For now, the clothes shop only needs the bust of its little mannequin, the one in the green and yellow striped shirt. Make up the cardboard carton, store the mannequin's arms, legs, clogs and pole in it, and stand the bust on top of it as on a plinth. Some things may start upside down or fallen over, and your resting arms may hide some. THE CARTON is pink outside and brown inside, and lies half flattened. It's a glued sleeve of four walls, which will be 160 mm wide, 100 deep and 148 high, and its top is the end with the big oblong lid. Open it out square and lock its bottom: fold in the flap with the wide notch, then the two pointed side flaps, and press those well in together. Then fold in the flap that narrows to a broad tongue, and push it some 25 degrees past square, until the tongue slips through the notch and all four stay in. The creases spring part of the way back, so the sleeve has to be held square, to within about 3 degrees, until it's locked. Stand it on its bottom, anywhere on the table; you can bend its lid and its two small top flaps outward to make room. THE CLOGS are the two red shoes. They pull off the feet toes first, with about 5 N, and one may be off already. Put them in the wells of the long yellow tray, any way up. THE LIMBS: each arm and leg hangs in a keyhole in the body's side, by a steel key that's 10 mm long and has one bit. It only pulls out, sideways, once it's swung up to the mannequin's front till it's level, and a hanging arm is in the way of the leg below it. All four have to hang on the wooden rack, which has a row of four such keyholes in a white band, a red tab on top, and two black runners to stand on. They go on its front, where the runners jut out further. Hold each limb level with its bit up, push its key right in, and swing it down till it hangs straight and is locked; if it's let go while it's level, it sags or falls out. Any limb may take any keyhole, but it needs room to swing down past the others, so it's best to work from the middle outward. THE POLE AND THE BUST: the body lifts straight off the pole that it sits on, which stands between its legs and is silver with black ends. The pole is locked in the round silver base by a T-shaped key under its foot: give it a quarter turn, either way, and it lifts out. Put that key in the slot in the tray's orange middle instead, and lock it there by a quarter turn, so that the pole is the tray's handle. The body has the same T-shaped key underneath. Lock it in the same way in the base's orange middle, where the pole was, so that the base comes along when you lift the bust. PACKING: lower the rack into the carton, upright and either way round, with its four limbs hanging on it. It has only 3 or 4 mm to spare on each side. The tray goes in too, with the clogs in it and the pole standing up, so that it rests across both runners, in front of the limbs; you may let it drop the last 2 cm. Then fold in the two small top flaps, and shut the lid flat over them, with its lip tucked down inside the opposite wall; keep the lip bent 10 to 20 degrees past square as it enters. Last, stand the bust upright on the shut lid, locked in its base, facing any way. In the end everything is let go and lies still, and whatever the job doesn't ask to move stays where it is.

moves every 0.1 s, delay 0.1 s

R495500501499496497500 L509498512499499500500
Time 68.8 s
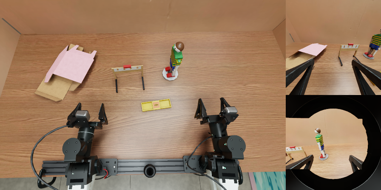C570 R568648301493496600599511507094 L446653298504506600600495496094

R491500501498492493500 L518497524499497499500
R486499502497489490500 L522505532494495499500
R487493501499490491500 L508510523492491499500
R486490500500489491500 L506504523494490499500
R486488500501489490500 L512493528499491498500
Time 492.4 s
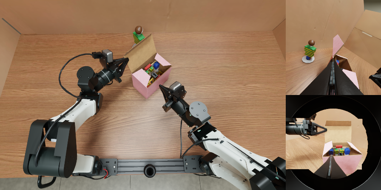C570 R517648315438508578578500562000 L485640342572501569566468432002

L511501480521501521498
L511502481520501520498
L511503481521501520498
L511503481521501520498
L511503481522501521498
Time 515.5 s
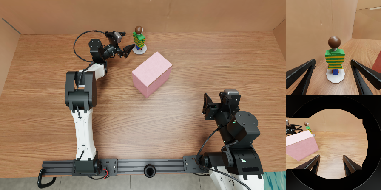C570 R568642304497535594600501503060 L483666391581499559559504419088

R501496500 L509520499495501499500
L508517499495500499500
L505509499
L501503500
L499503500
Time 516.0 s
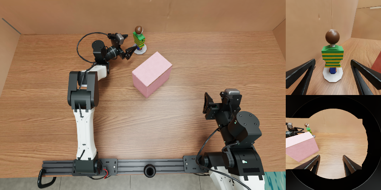C570 R568641304497534594600501503060 L485670390581500558558500419088

L499502500
L499502499
L499502499
L499503499
L499502499
L499502499
L499502499
L499502499
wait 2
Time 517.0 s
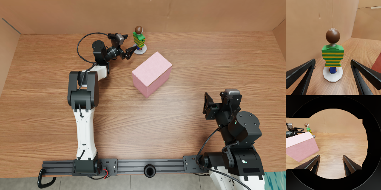C570 R568641304497534594600501503060 L485671390581501558558500419088

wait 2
L506499505
L513499510
L518498514
L520495514503500500500
L518492513504500500500
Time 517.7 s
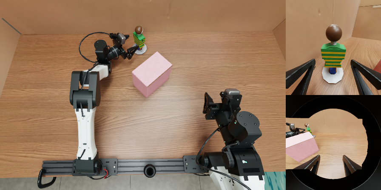C570 R568641304497534594600501503060 L489673393581502558558498419088

L511492510503500500500
L508492509
L509492509
L511492509503500500500
L513493508503500500500
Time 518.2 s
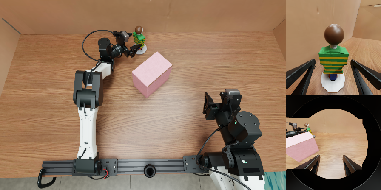C570 R568641304497534594600501503060 L491672396581502559559498419088

L513493508503500500500
L510493508
L507492506503500500500
L505492504503500500500
L505493504
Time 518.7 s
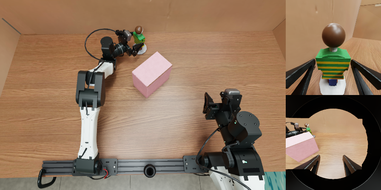C570 R568641304497534594600501503060 L494672397581502559559499419088

L505493503
L505493503
L504494502
L503496501
hold
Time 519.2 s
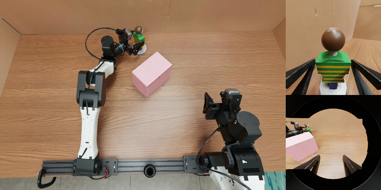C570 R568641304497534594600501503060 L495670398581500559559500419088

hold
hold
L500500500500500500468
L500500500500500500468
L500500500500500500486
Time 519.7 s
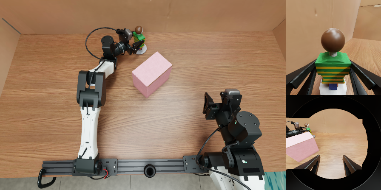C570 R568641304497534594600501503060 L495671398581500559559500419065

L500500500500500500492
L500500500500500500492
L500500500500500500492
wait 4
L500483499502500500490
L500466498504500499490
L500463494503501500490
L501461490501503500490
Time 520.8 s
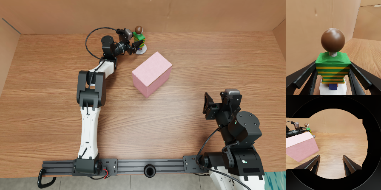C570 R568641304497534594600501503060 L495671398581501559559499419065

L498446480503505500490
L496430471505508499490
L496432476507507499490
L495420474509508499490
L494417469508508499490
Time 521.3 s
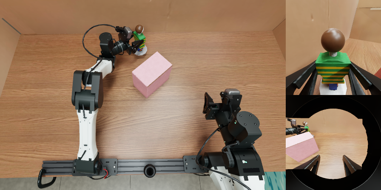C570 R568641304497534594600501503060 L496661392584504555555496416065

L493432473507507499490
L493425471508508499490
L493424467507509499490
L498420458507511499490
L498430465508509499490
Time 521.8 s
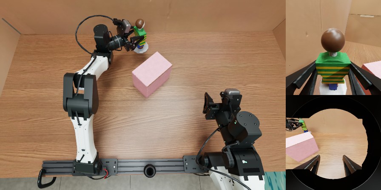C570 R568641304497534594600501503060 L497644383589504546546495412065

L502429461508510499490
L508438452506511499490
L512440441506513499490
L509448452506510499490
L513456451507510499490
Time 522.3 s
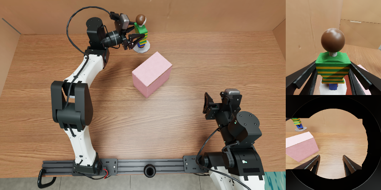C570 R568641304497534594600501503060 L500628370593502537537497407065

L513467450507509499490
L514474448506509499490
L515477447507508499490
L516479446507507498490
L513482451506505498490
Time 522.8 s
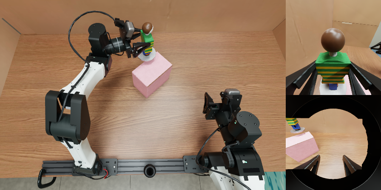C570 R568641304497534594600501503060 L506626354596501529529499404065

L512488454505504499490
L509491459504503499490
L506489467505502498490
L503492479504501499490
L500495487
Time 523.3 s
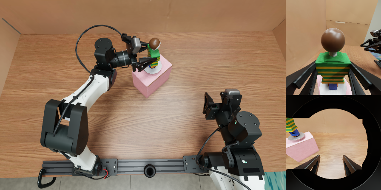C570 R568641304497534594600501503060 L511630342597501524524498403065

L498497491502500499490
L498498492
L499498493501500499490
L499501493
L499504494
